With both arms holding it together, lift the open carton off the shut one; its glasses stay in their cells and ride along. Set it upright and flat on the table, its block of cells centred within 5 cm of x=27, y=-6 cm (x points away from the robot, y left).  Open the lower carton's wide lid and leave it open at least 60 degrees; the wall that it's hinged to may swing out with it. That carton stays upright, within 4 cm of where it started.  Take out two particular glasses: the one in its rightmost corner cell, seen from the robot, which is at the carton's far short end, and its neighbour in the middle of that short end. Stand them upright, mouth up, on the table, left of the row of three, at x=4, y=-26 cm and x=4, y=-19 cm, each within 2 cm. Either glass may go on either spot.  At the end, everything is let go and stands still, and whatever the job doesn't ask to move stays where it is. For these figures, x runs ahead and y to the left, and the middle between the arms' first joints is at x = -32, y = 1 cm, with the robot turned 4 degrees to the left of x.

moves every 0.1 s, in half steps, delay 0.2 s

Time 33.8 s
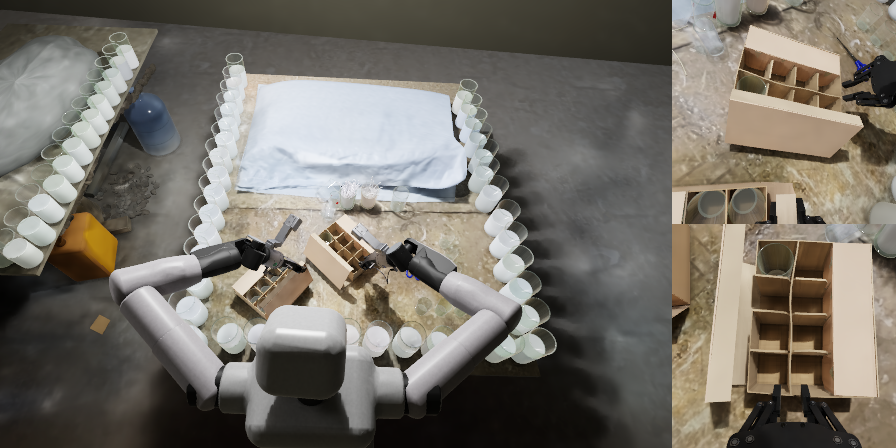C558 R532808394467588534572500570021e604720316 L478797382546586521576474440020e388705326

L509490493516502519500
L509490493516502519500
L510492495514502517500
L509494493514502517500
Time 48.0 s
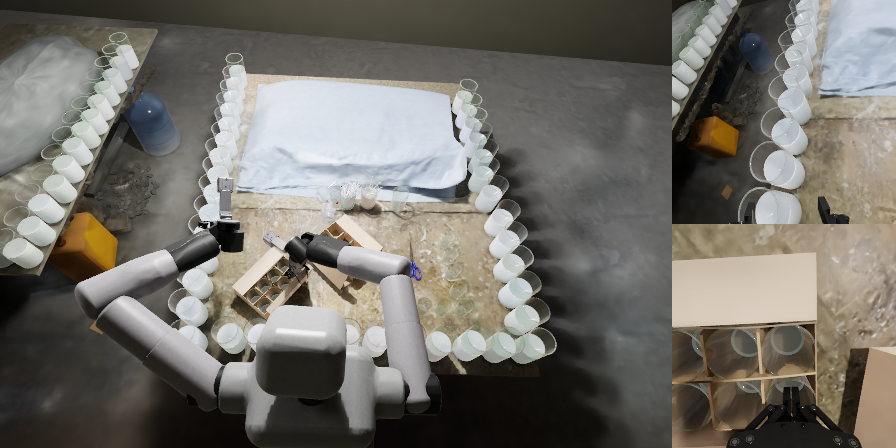C558 R469819385488599510569500573000e541722344 L406762406459572556591536521070e382690314

R500504500500500498535
R500504498500500498528
R500504500500500500517
R500504500500500500517
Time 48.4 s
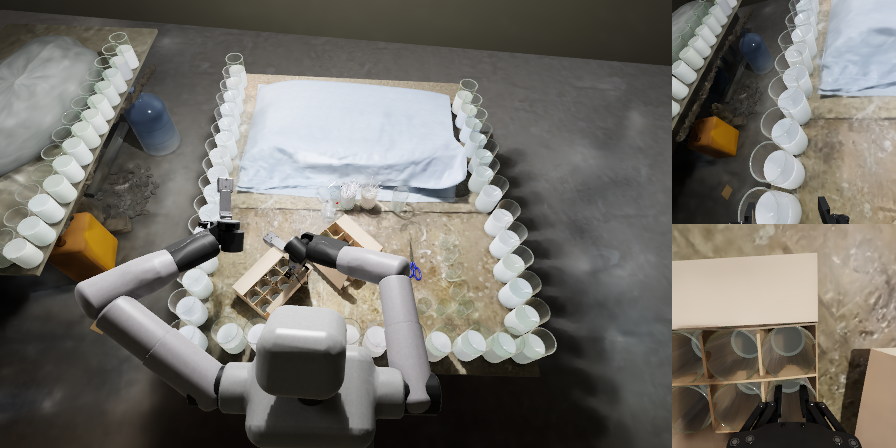C558 R468820385489599510569500573018e541722344 L406762406459572556591536521070e382690314

R500504498500500500517
R500504498500500500517
R500504500500500500517
R500504500500500500517
R500504500500500500517
R500504500500500500517
R500504498500500500517
R500504498500500500517
R500504500500500500517
R500504500500500500517
R500504498500500500517
R500504498500500500517
R500504500500500500517
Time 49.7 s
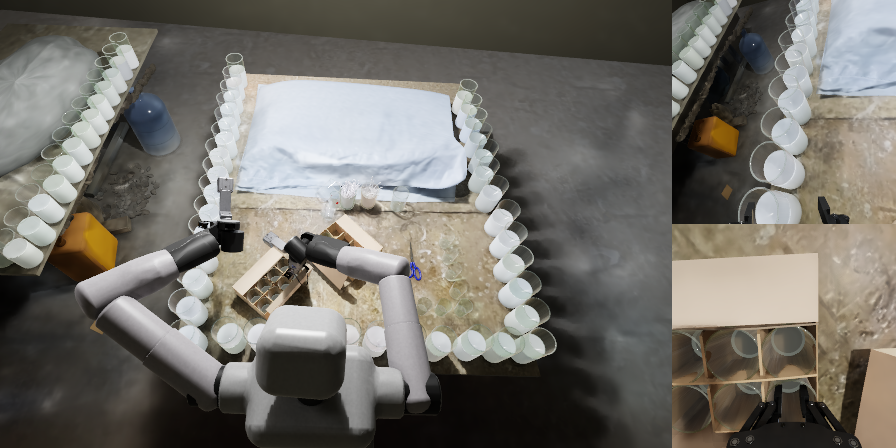C558 R468820385488599510568501573018e541722344 L406762406459572556591536521070e382690314

R500504500500500500517
R500492498500500500517
R500480498502500500517
R500470500502500500517
R500466504500500500517
R500466504500500500517
R500466504502500500517
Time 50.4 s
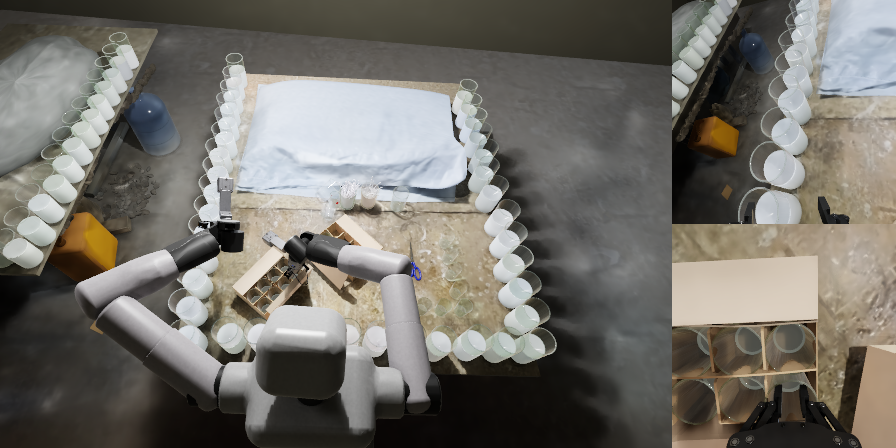C558 R468816384489599510568500573018e542720344 L406762406459572556591536521070e382690314

R500468502502500500517
R500468502500500500517
R500466502500500500517
R500466504502500500517
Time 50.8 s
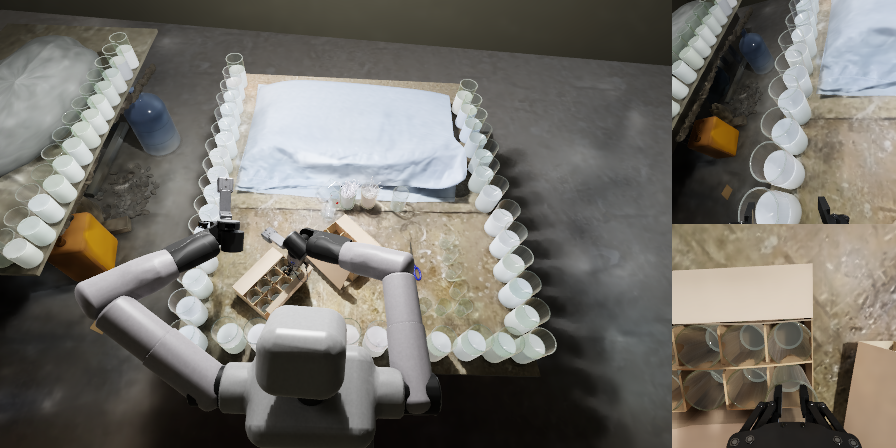C558 R468810385488599510568500573018e543716344 L406762406459572556591536521070e382690314

R500466502502500500517
R500466502500500500517
R500466502500500500517
R500468504502500500517
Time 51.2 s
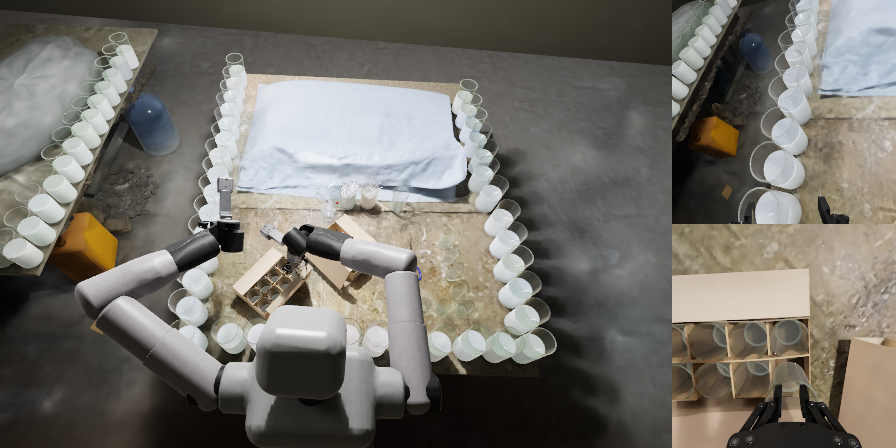C558 R468804384488599510568500573018e544713344 L406762406459572556591536521070e382690314

R500480504502500500517
R500492502500500500517
R500498500500500498517
R500498502500500500517
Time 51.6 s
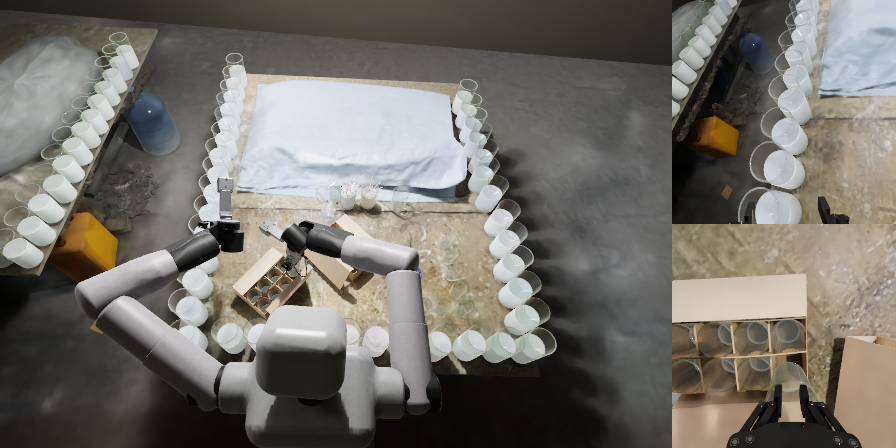C558 R468800385488599511568500573018e544710344 L406762406459572556591536521070e382690314

R500498502500500500517
R500498502500500500517
R500500500500500500517
R498500500500500500517
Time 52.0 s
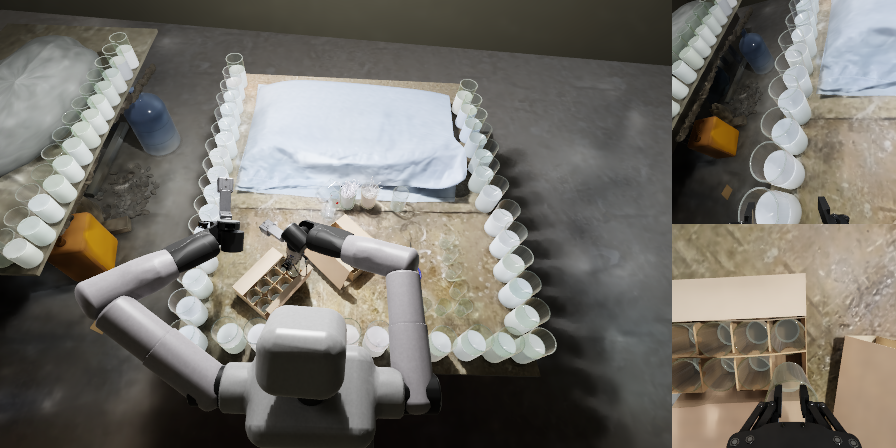C558 R468800385489599510569500573018e544710344 L406762406459572556591536521070e382690314

R498500500500500500517
R500498502500498500517e502498500
R509492507502498502517e508492499
R516484519504498502517e516484498
R529476529506496501517e524476498
R535468535506492503517e530470497
R546462538506492503517e538464494
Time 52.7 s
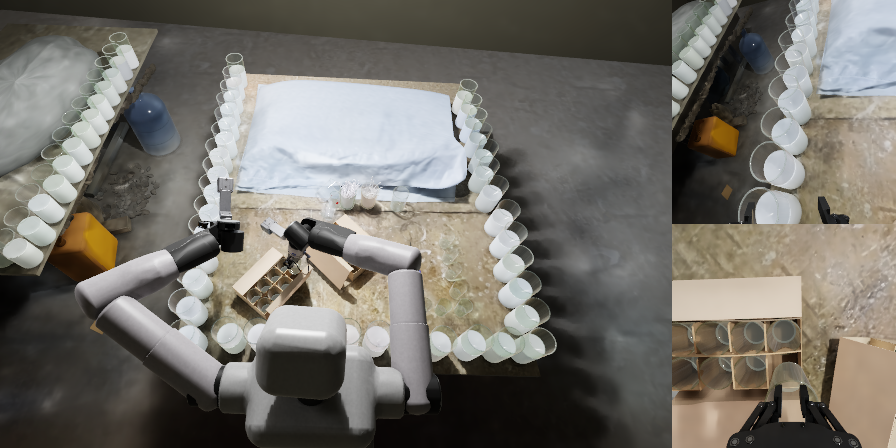C558 R470797387487598512567500574018e546708344 L406762406459572556591536521070e382690314

R556456537506492501517e541458490
R564450534506490501517e545454488
R571446531506488499517e551452483
R577444525504490500517e550452479
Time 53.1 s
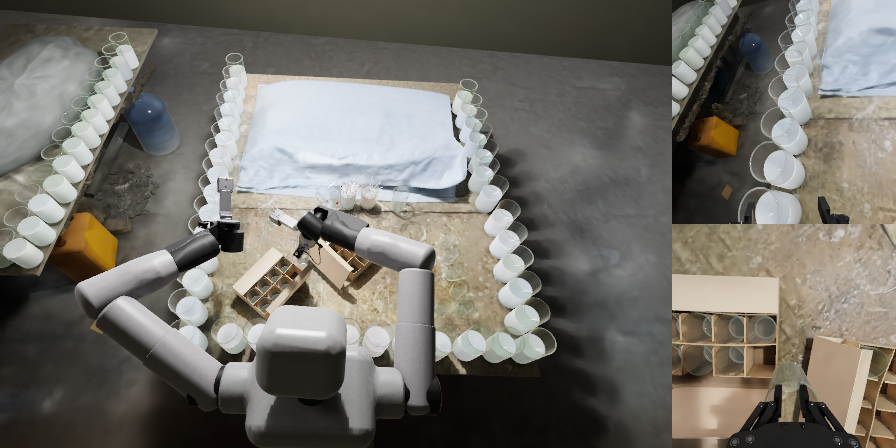C558 R479790393484598514562499579018e553701342 L406762406459572556591536521070e382690314

R580442516502490498517e552452475
R583442510502490496517e552454473
R584444500498492496517e551458469
R586448492496492496517e549460467
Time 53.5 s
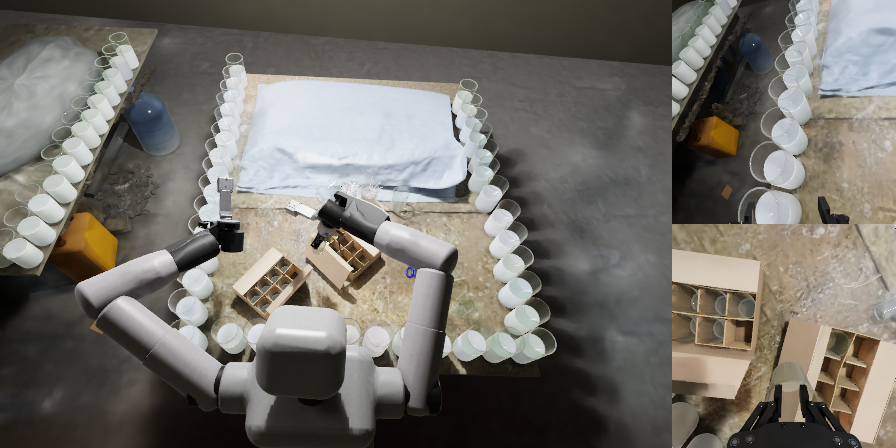C558 R493779397483598515554497584018e563692338 L406762406459572556591536521070e382690314

R583450490496494496517e547464465
R577454485495494494517e541468468
R569460483495496494517e537474468
R558466480496498496517e531478471
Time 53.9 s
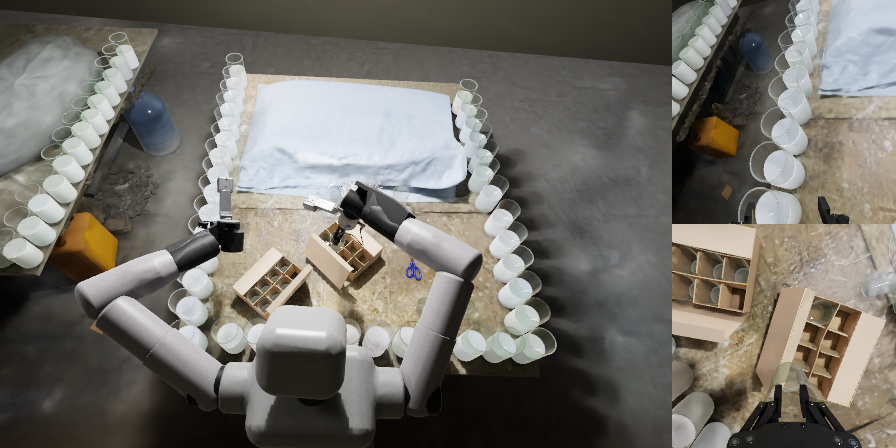C558 R509769395485598510549498587018e572684332 L406762406459572556591536521070e382690314

R549474483496500498517e528482475
R537480486496500498517e518488482
R523488492498500498517e511494489
R510496497500500498517e506496495
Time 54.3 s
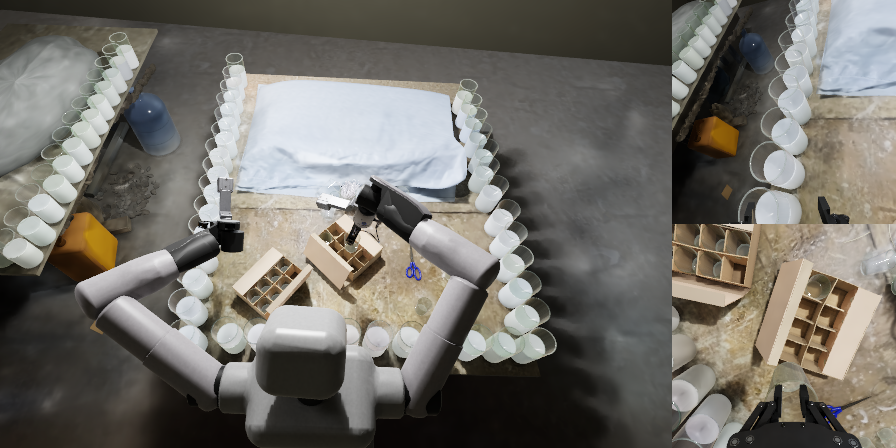C558 R520763391488599506547500588018e577680327 L406762406459572556591536521070e382690314

R504500498500500500517
R502500498500500500517
R502500500500500500517
R502500500500500500517
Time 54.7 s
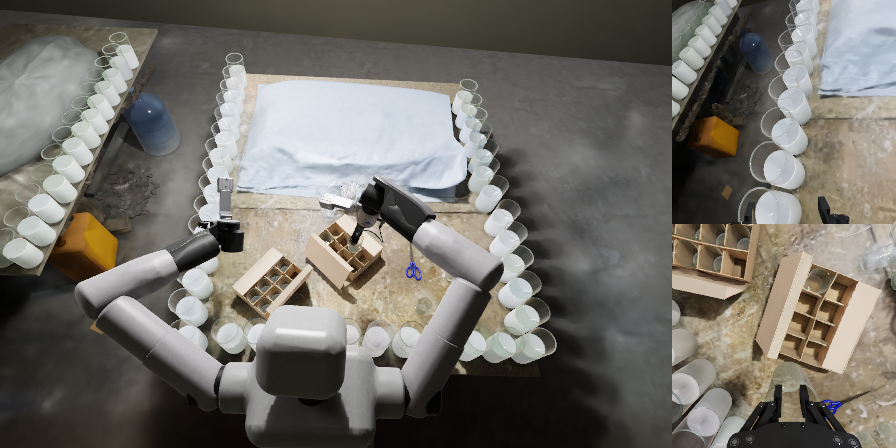C558 R522762391488599506547501588018e579680326 L406762406459572556591536521070e382690314

R514508501500500498517e506502497
R548530499502500496517e527512491
R592562493501500494517e556528481
R628594478499500494517e579542468
R644618456497498494517e592554453
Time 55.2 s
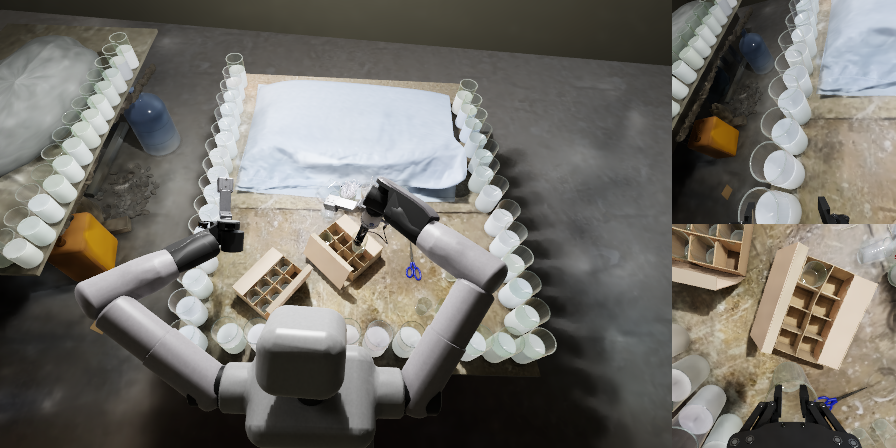C558 R528766391490599508547498588018e583682324 L406762406459572556591536521070e382690314

R644632430497496494517e597562441
R625636404496494498517e593568427
R598632386492494503517e585568420
R567618381493492507517e569564419
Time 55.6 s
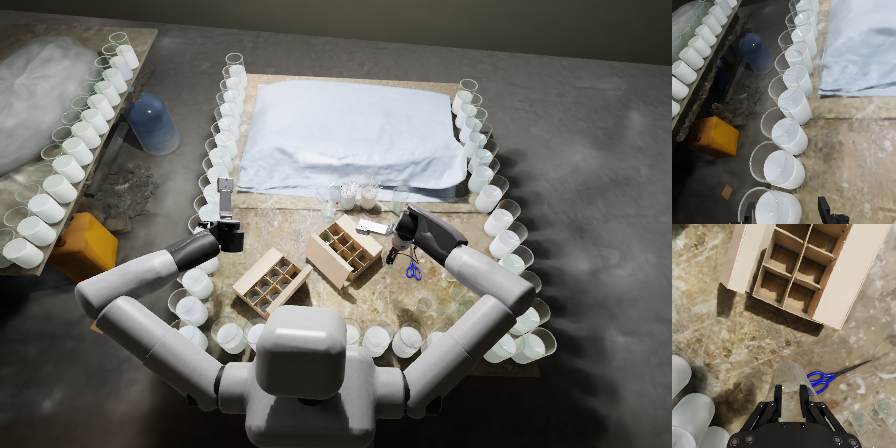C558 R556788383495599509544494590018e599692315 L406762406459572556591536521070e382690314

R540598388495492509517e555554422
R517570408495494511517e538542436
R504542441497498508517e522526460
R501518472498500502517e508512483
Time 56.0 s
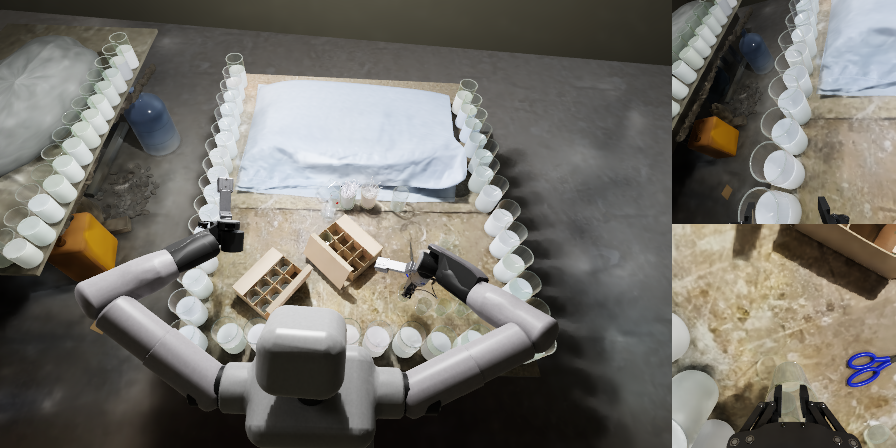C558 R569809362491599506538498592018e612703301 L406762406459572556591536521070e382690314

R499506492500500500517
R500502498500500500517
R500502498500500500517
R500502498500500500517
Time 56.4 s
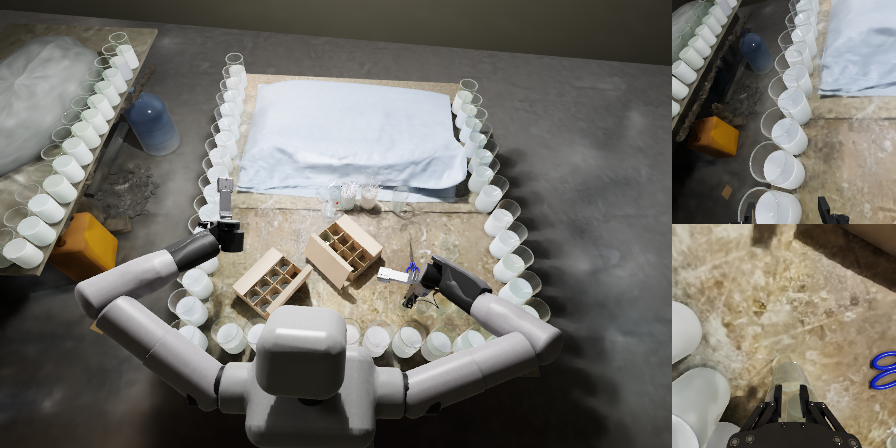C558 R569813357489599505538500593018e614705297 L406762406459572556591536521070e382690314

R500514498498500500517
R500526498498500498517
R500532498498500496517
R500522498498498498517e502526504
R500516498498498500517e506532495
R500518496498502500517
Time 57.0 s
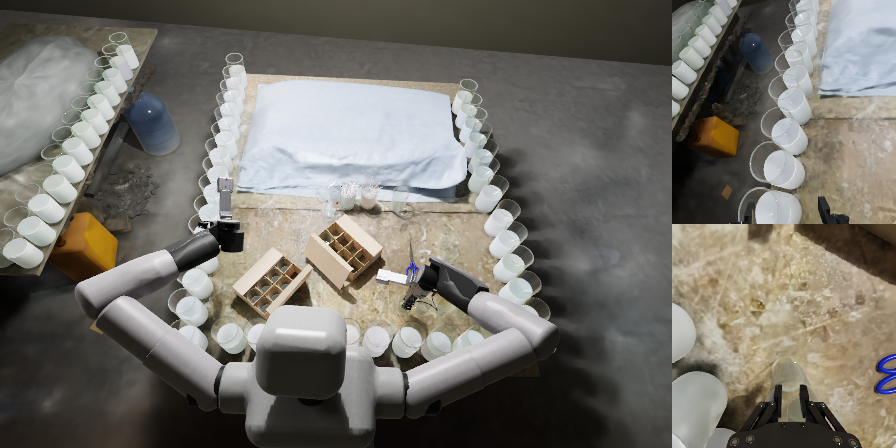C558 R569817357491599504537500593018e614707299 L406762406459572556591536521070e382690314

R499516494498502500517
R500510498500500500517
R500506500500500500496e503514494
Re503514494
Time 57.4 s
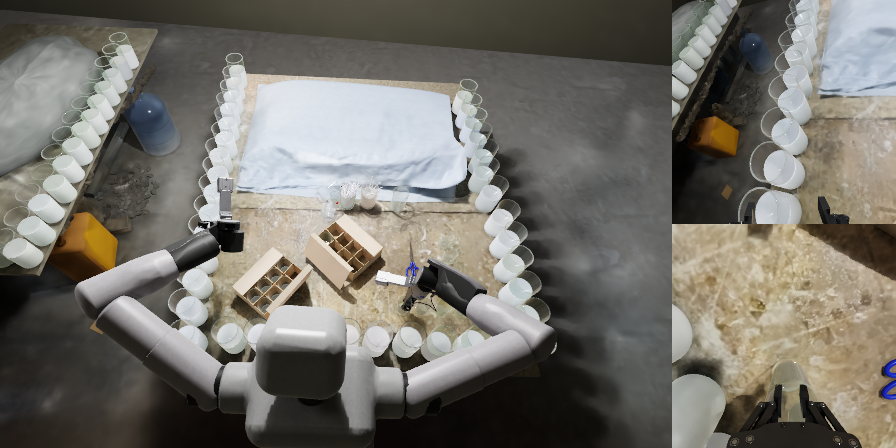C558 R569819357491600503537500593018e614710299 L406762406459572556591536521070e382690314

hold
hold
hold
hold
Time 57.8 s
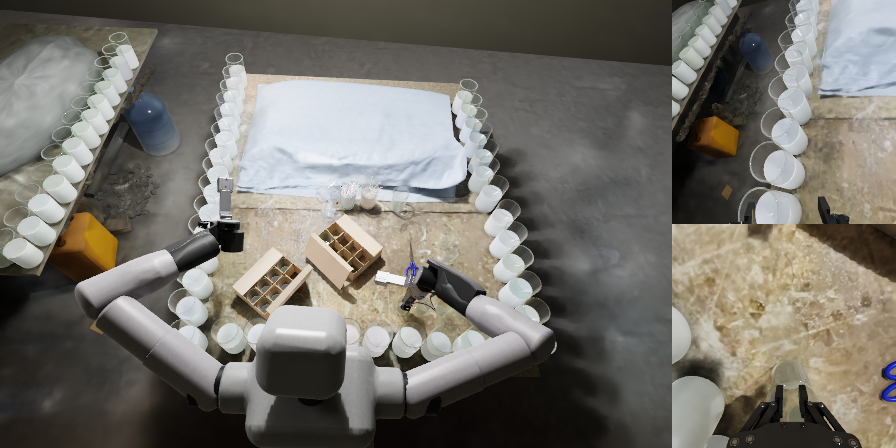C558 R569820357491599504537500593016e615712298 L406762406459572556591536521070e382690314

R502488500
R500476500
R498468504
R498466504
R498466504
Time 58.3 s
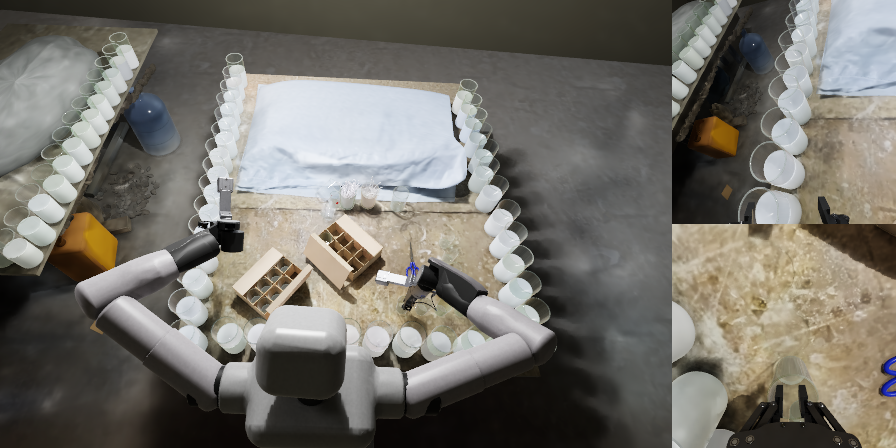C558 R569817356491600503538501593016e615712297 L406762406459572556591536521070e382690314

R498466502e506504481
R498466502e506504483
R496470500
R496480502
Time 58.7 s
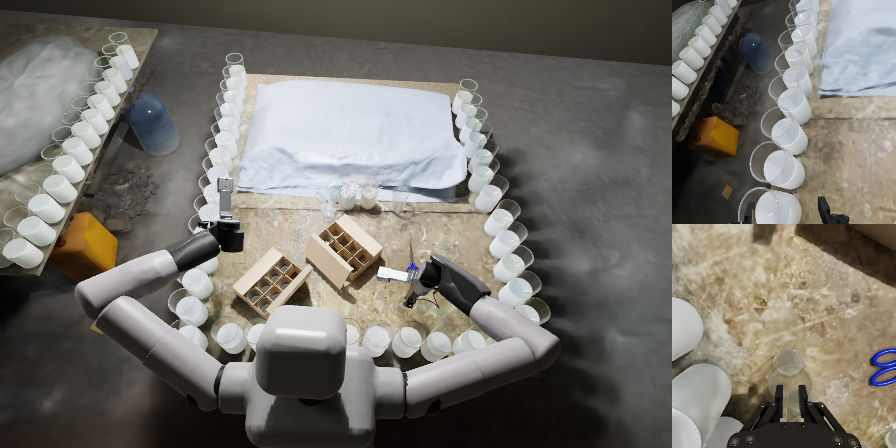C558 R569811357491600503538500593016e616711294 L406762406459572556591536521070e382690314

R496490504
R498496500
hold
hold
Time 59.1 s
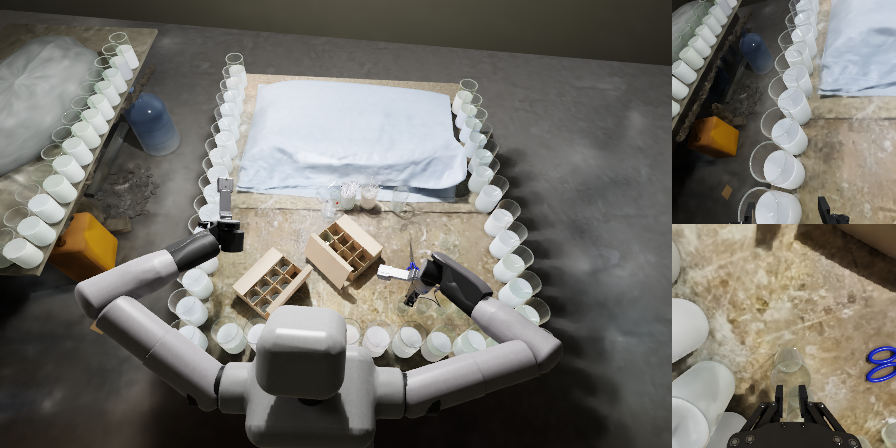C558 R569808357491600503538500593016e616711294 L406762406459572556591536521070e382690314

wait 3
R499498508e499498506
R495494529502500498500e492496523
R485488556506498495500e482492548
R470482581507498493500e469490571
R447476601507496493500e454490591
R416472614510494497500e440494604
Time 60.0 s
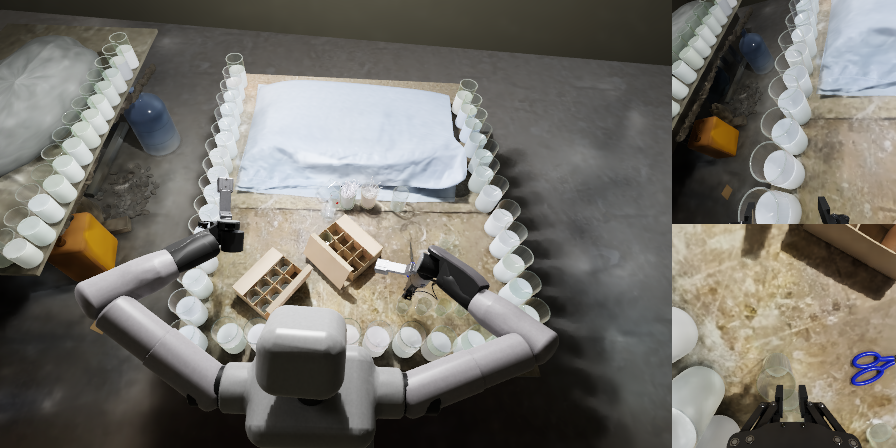C558 R567806364493600506537497593016e613710300 L406762406459572556591536521070e382690314

R384470613510494501500e426500608
R355470606509494505500e412506607
R326472591507492511500e399512602
R308474571504492516500e390520591
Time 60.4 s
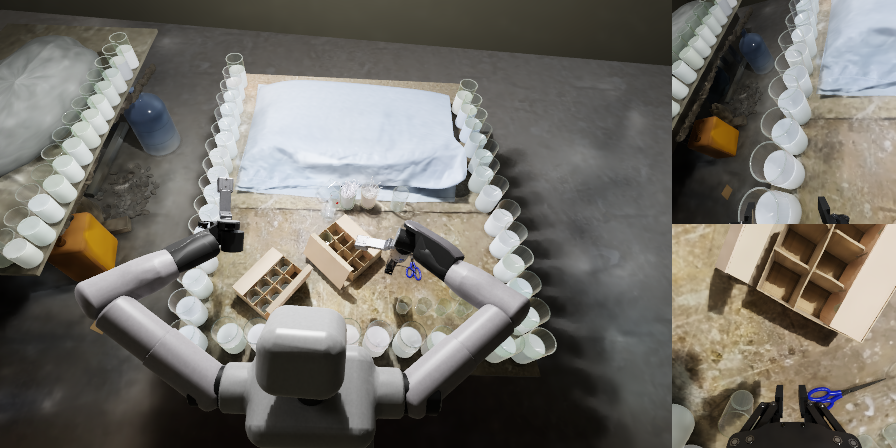C558 R550799386494599512535491593016e601709319 L406762406459572556591536521070e382690314

R299476545500494518500e387526577
R303480523496494520500e389528563
R318484505494494519500e398526548
R347486493494496517500e411524535
